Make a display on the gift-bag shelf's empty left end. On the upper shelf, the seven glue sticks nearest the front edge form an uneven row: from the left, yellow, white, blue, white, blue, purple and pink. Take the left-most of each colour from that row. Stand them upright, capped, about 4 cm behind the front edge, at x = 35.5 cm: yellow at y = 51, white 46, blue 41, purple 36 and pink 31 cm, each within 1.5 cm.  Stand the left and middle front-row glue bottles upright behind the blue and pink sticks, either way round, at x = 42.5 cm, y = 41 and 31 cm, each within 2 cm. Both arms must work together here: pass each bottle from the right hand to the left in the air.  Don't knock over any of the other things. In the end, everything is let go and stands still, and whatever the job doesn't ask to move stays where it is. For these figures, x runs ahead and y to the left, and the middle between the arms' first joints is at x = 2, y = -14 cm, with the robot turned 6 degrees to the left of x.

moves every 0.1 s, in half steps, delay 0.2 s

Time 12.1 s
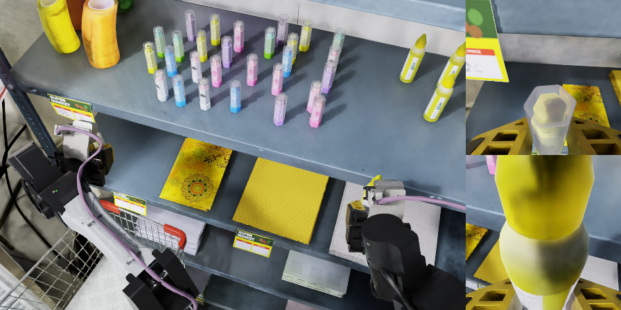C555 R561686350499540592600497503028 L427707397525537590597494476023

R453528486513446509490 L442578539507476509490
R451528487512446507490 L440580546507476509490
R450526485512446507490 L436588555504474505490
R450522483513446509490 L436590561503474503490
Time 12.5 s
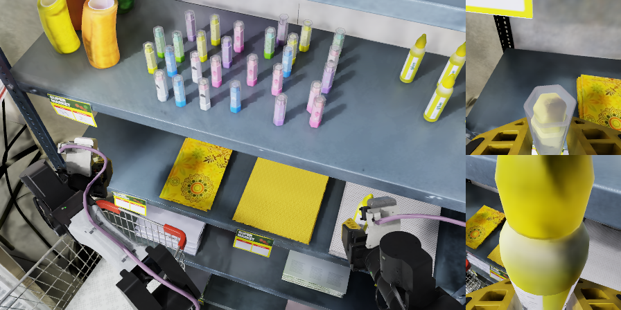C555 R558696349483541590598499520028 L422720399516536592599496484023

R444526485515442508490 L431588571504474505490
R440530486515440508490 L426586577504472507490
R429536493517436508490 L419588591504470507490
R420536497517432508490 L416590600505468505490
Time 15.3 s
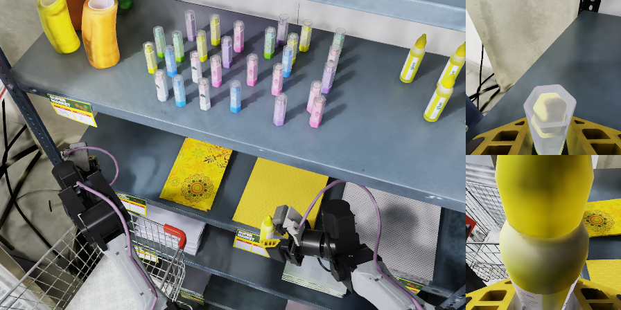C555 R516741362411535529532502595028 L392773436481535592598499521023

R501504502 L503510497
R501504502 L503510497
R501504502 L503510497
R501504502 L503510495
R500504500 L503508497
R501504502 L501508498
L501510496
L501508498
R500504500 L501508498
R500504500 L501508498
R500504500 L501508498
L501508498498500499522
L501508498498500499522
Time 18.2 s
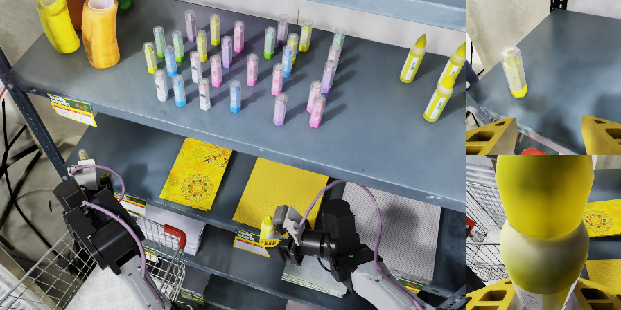C555 R516740362411535530532502595028 L409763414493537593600498509051

L651442431500554500500
L657450429497556497500
L650460429495554495500
L646468428494552493500
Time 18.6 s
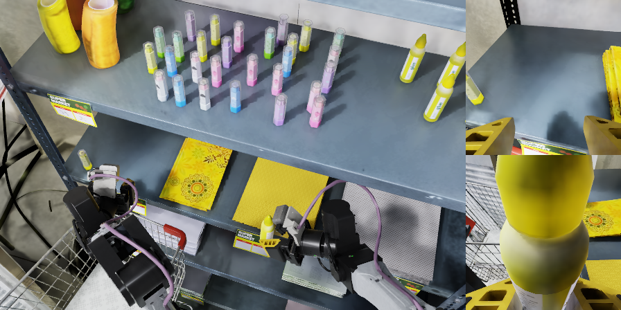C555 R516740362411535530532502595028 L427752405510534594599501489051

L638478428491550490500
L632482428489550491500
L623484426489550491500
L620482425489550491500
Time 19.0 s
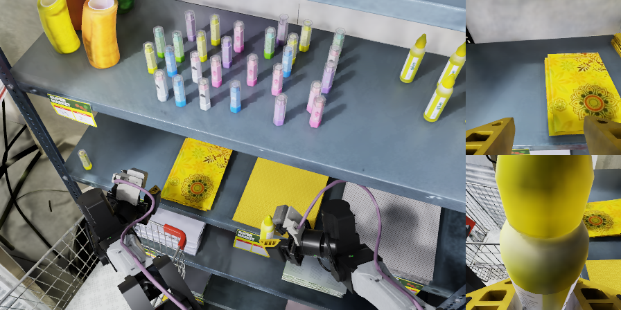C555 R516740362411535530532502595028 L447743396531533589594504466051

L616478426492550492500
L613470427493552491500
L607464429496554493500
L604464427496556493500
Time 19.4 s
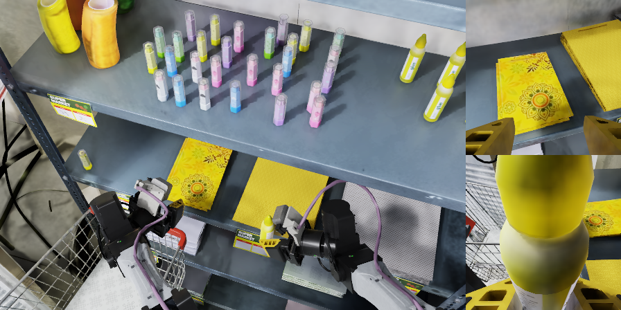C555 R516741362411535530532502595028 L467740385553536577582502442051

L607464420496558493500
L611462415496560493500
L612458409496562493500
L611456407496564493500
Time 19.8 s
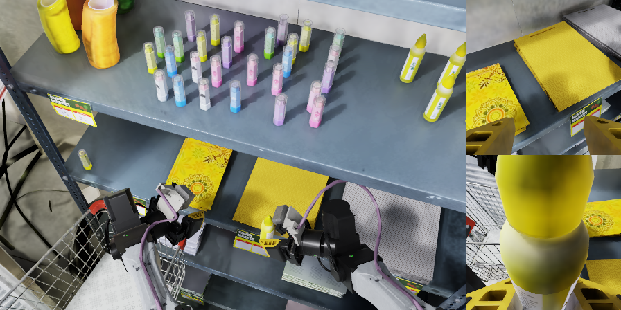C555 R516741362411535530532502595028 L482736376572537558563501422051

L602458411495560491500
L593460416495554491500
L571466433495542491500
L552466448495530491500
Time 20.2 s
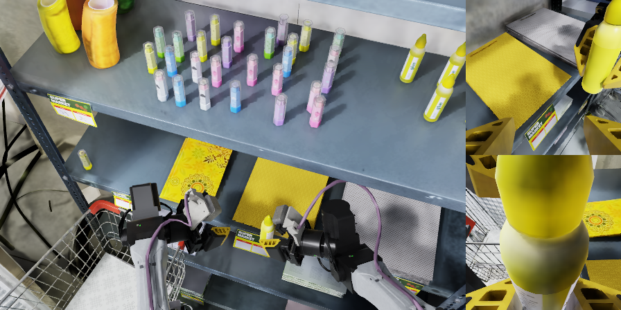C555 R516741362411535530532502595028 L499732364587538532534501406051

L529470469497518490500
L515474479497510490500
L508476485496504493500
L506476486496504493500
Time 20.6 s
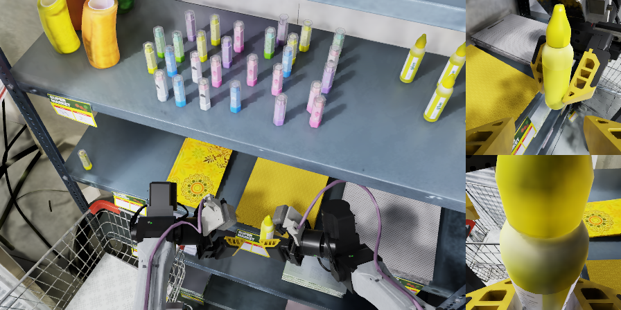C555 R516741362411535530532502595028 L505730360590538521523500403051

L507476488498504492500
L505478488496504493500
L505482488496504493500
L504488491496502495500
L503494495
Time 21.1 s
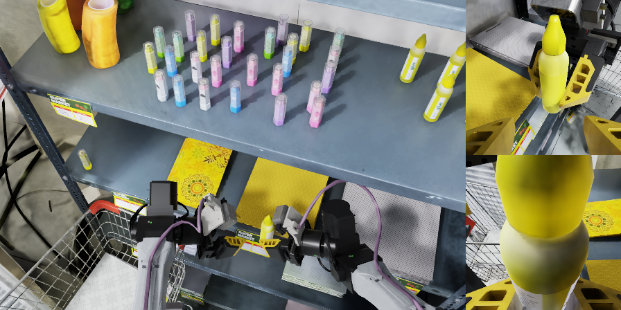C555 R516741362411535530532502595028 L505728359591537520522500402051

hold
hold
hold
hold
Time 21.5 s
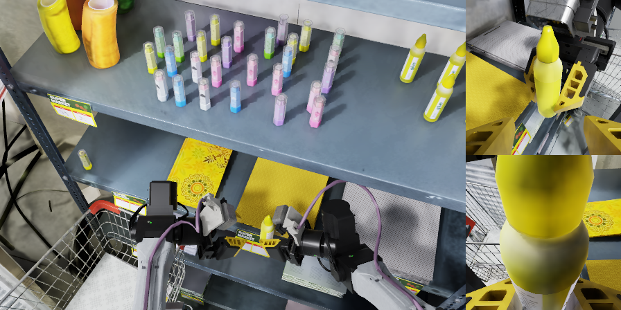C555 R516741362411535530532502595028 L505727358592535519521498402051

L513502503500500500509
L524504506500500500509
L534508509
L532516518501494502500
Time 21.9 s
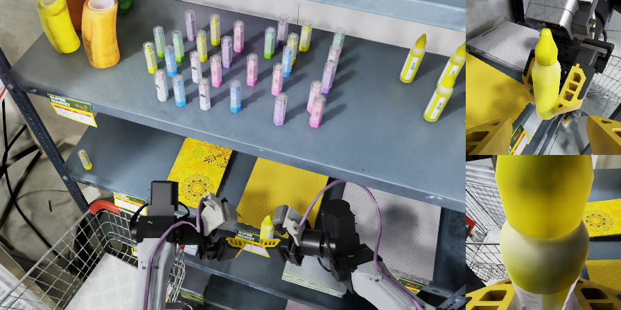C555 R516741362411535530532502595028 L508726357593534517518498402059

L528518527499490504500
L528514534502488506500
L522512533504488505500
L519512532504488505500
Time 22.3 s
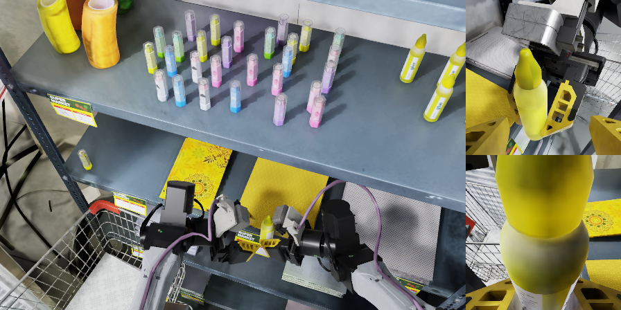C555 R516741362411535530532502595028 L514726356593533513515496401059

L515514531503486503500
L514516527503488503500
L507516525503488503500
L507514525504490505500
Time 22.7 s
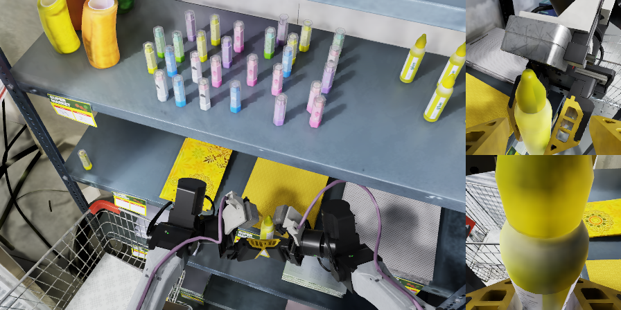C555 R516741362411535530532502595028 L518726358593533514516496401059

L509514525504490505500
L508516523504490505500
L509514525505490505500
L509512525505490503500
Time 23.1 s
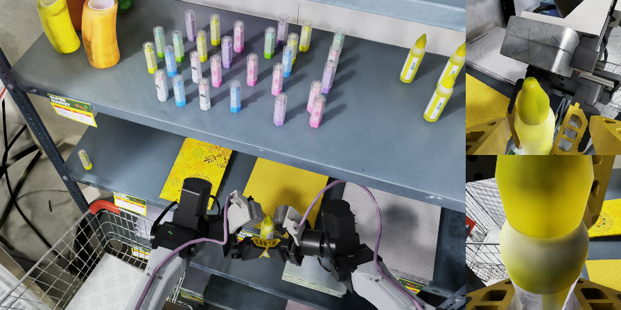C555 R516741362411535530532502595028 L520727358593534514517496401059

L506514523505490503500
L502516522505490503500
L500516521505490505500
L497514519505492505500
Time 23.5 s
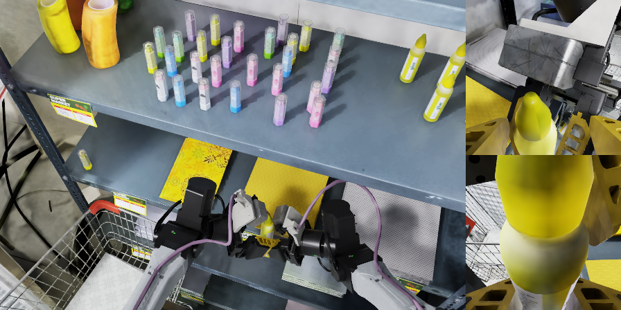C555 R516741362411535530532502595028 L521726359593534515517496402059

L497514518504492505500
L497514518503492503460
L498512515503494503460
L497508511502496501478
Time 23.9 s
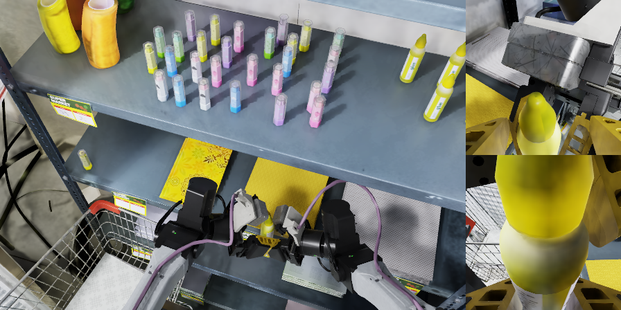C555 R516741362411535530532502595028 L521727360592535517519497402041

R501498504 L499506504502500501491
R501498504 L499504504502498501491
R501498504 L501504502501498502491
R501496502 L499504502
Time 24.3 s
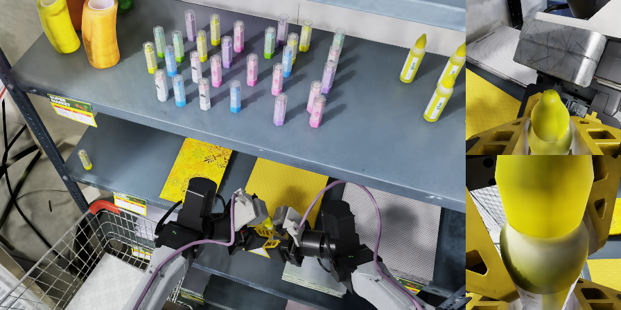C555 R516741361411536529532502595028 L521728361592535518520498402028

R501496502 L499504502
R501496502
R501496502
R501496502
R501496502
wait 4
R501496502501500502528
R501496502500500500528
R501498502502500499518
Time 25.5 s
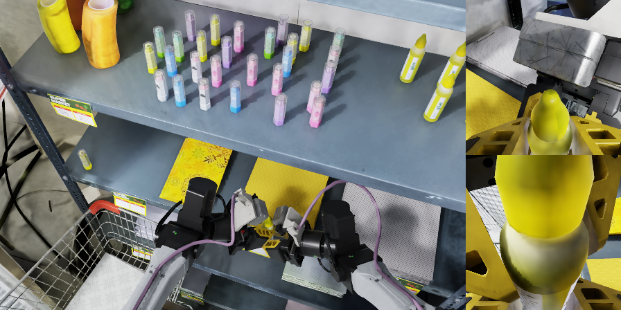C555 R516741362411536530532502595037 L521728361591536520522498402028

L502488493501506496490
L504486493500506494490
L504486493500508494490
R517498495 L491486498500500494490
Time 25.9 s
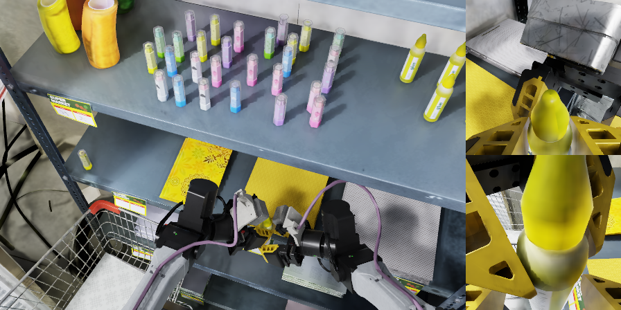C555 R516741362411536530532502595055 L520730362590538521524499403028

R532498489 L479486506501494496490
R556492476500504500500 L455488519501482498490
R572490461498506501500 L440490525501474498490
R571488449494512500500 L431494529501470498490
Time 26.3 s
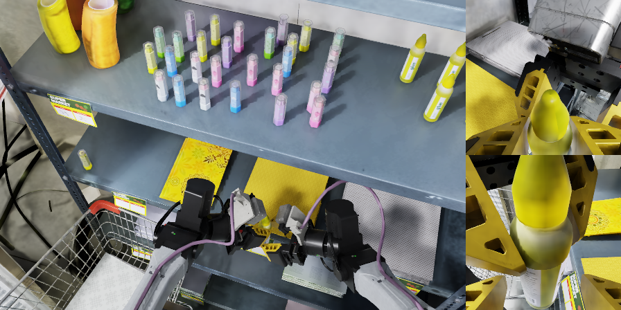C555 R520738363412535533535499594055 L518729363590536524527498404028

R564490445489518499500 L431500529499472498490
R555482443485526500500 L428512532498472499490
R558480447482534501500 L426520533498470499490
R568474452480546502500 L408526544498464501490
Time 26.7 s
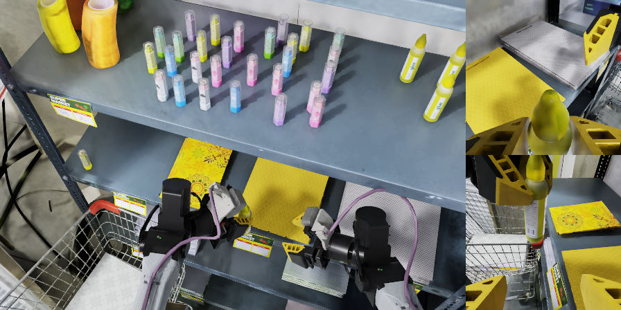C555 R531730358415531543544494590055 L507728369585535540543499410028

R574474454475554501500 L394530552498458501490
R574470461475556501500 L382530562500454500490
R574464467476556503500 L379530565502452499490
R572464474478556502500 L376528570504452499490
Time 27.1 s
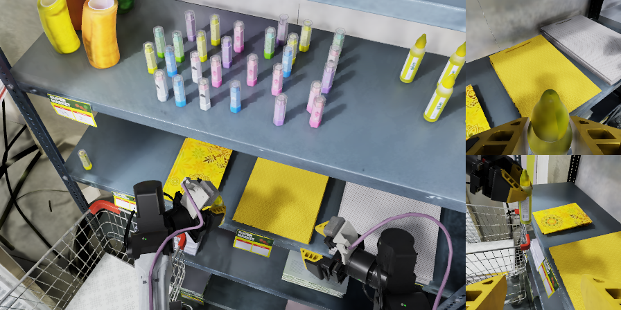C555 R542718349428529563564493576055 L487732379570536562567498426028

R571472478476556503500 L371522575506450500490
R572468482478554502500 L371516580509448504490
R575460487480556503500 L369514582507446504490
R577454493482556503500 L373516589507446504490
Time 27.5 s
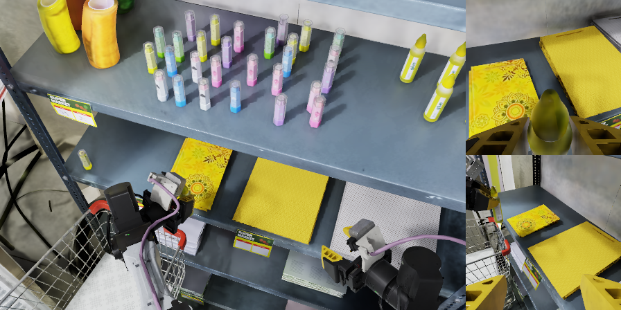C555 R552705345446529579582496558055 L467738390552537577584495445028

R576454496482554503500 L372514598508444506490
R580448503482558503500 L377510611510444507490
R584444510482560503500 L376498622513444509490
R588440511484564502500 L380484635517446510490
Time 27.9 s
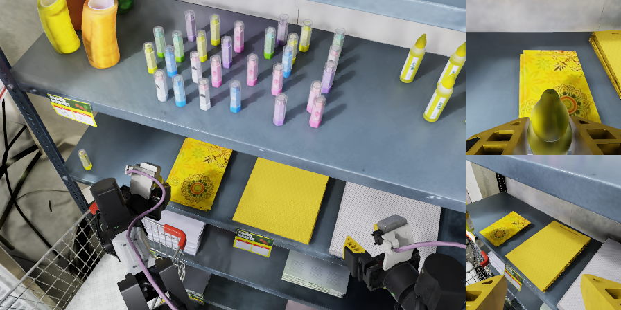C555 R561693343465528589593497538055 L453746400535540584593493464028

R590438510485564504500 L388480641518450512490
R588444509487562504500 L400484646517452510490
R583450508487558504500 L404488647515452508490
R582462525486554502500 L416488629514456506490
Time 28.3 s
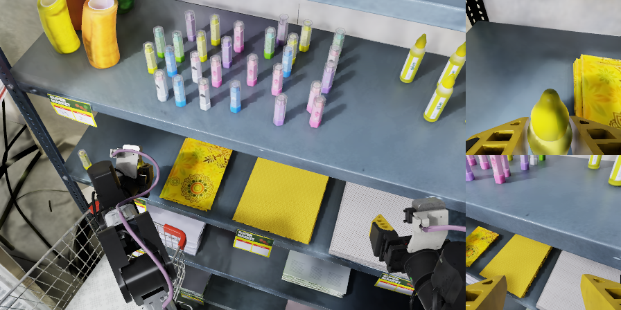C555 R574675344494529596600499506055 L436752422513542590599495488028

R579468544486550502500 L422488609514460506490
R572488573486540502500 L438494577512468505490
R566504594488532501500 L450504558512474505490
R556520613490520503500 L466520534509482504490
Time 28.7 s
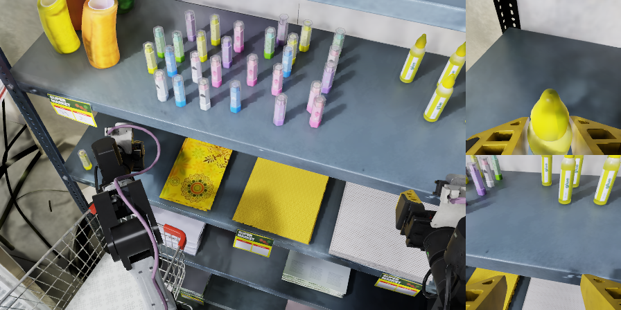C555 R584665349515531594599500484055 L426755440497540591600498504028

R550512627498512501500 L475530523509486504490
R544500629506508500500 L482524517511490503490
R538492629510504499500 L485514514511492503490
R527488603510500499500 L488506510509492504490
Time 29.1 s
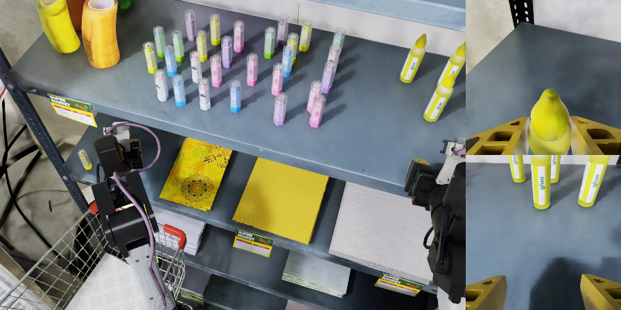C555 R593671369524540588596499474055 L423762443492540591600498509028

R520478578514500498500 L491506505506494500490
R510476543512500497500 L492506502504494501490
R506480523510500497500 L494506502504494499490
R503486512508500498500 L494506502502494499490
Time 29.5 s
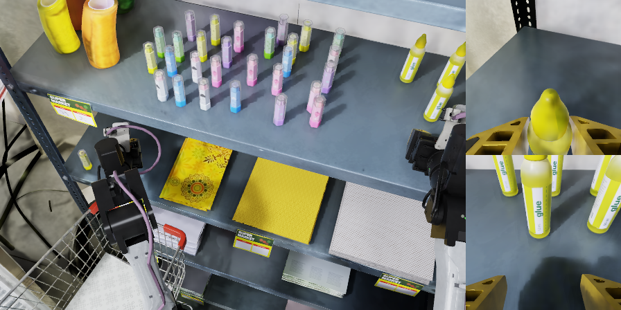C555 R597672382525540588596500473055 L423762444492538592600499509028

R503492510 L494506502502494499490
R503496510 L494506500
R503498510 L496506499
R502500508 L498506499
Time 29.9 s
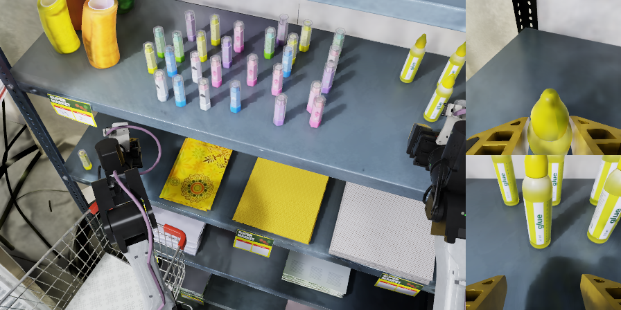C555 R597670383525536590596500473055 L422762444490536593599499511028

R502504506 L499504498
R502506506 L499504498
R501508504 L499504498
R501510504 L499506498
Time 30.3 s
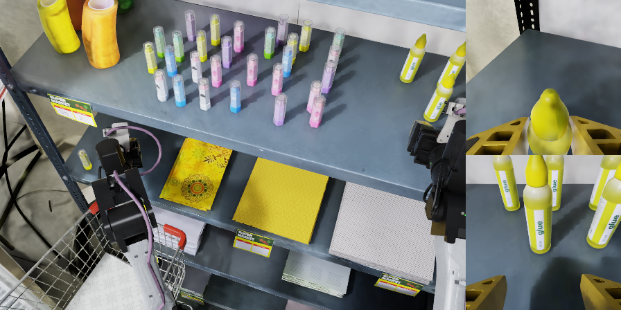C555 R597669383525534590596500473055 L422762444490536593599499511028

R503510503 L499504498
R501508502 L499504498
R500504500 L499504498
R500502500 L499504498
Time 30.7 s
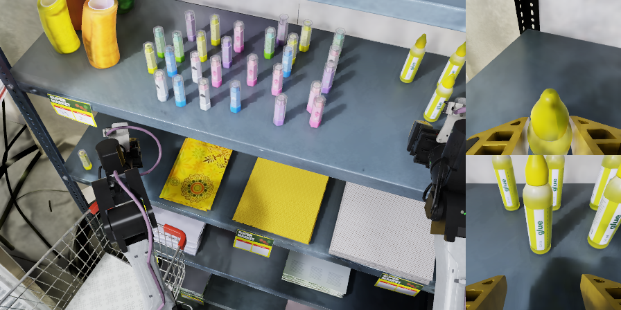C555 R597670384525535590596500473055 L422762444490536593599499512028

L499504498
L499504498
L499504498
L502504499
L502504499
L502504499
L499504498
L499504498
L502504499
L502504499
L499504498500500500524
L500504500500500500524
L500502500500500500517
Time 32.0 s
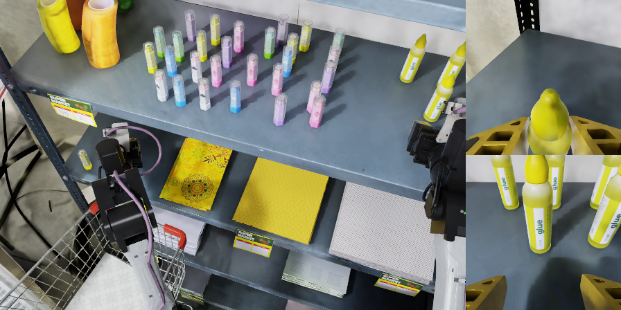C555 R597670384525535590596500473055 L422762444490536593599499512035

L501494502
L499488502
L499488504
L501480487
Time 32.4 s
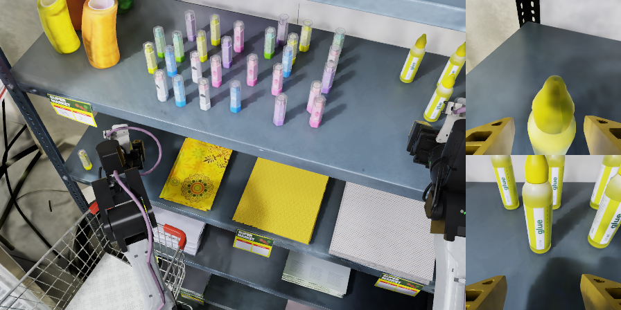C555 R597670384525535590596500473055 L422764444489539592599498512051

L502472470
L506458446
L507428436509502504500
L503406435514504506500
L503406437514506506500
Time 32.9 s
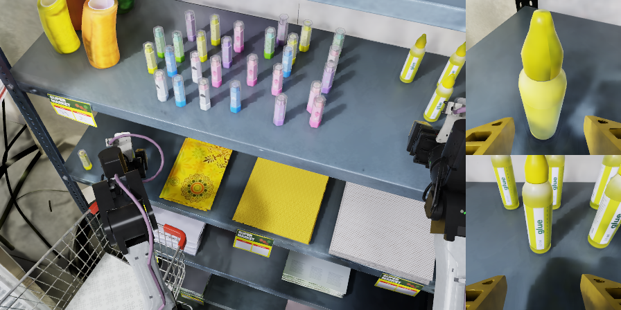C555 R597670384525535590596500473055 L424767437490542590599497513051

L508422438509512504500
L513436434505516503500
L517430419502520501489
L521420403502524501489
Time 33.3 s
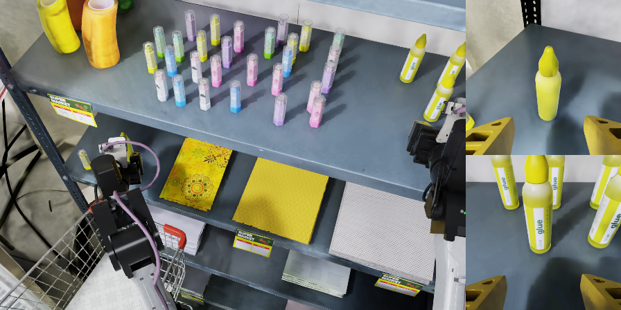C555 R597670384525535590596500473055 L424756426490537592599498512051

L526412399502528501494
L531414402502530499500
L540426414498532499500
L547436423495532495500
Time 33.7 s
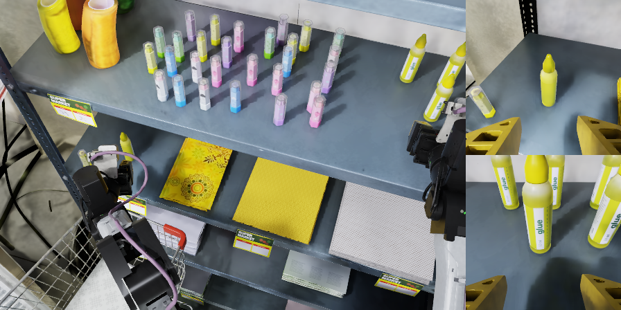C555 R597670384525535590596500473055 L423740410496533594600500504041

L549432437495532495500
L545416446497532497500
L544398457499530498500
L547394460499528498500
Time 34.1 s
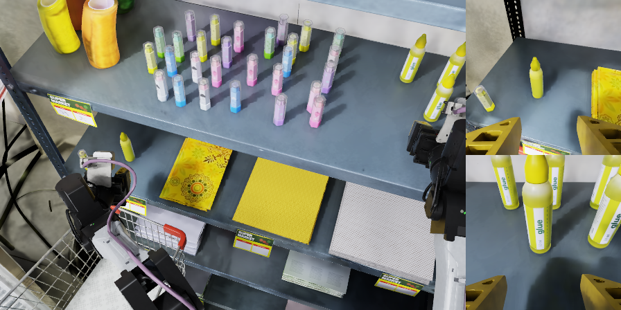C555 R597670384525535590596500473055 L427731400507536593600499493041

L553390467499528496500
L555388468499528496500
L556384470499528496500
L556382470498526494500
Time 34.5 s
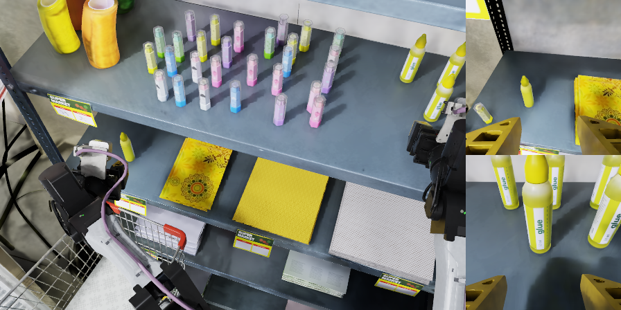C555 R597670384525536590596500473055 L430716397515536592599500484041

L555388472498526494500
L551398475495526491500
L551410475495524491500
L553412473495524489500
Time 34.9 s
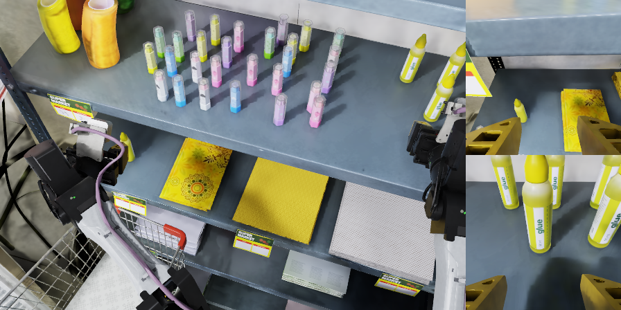C555 R597670384525536590596500473055 L435694395525534590596503472041

L555418472495522491500
L553418475495522491500
L558430484495526491500
L563438495495530491500
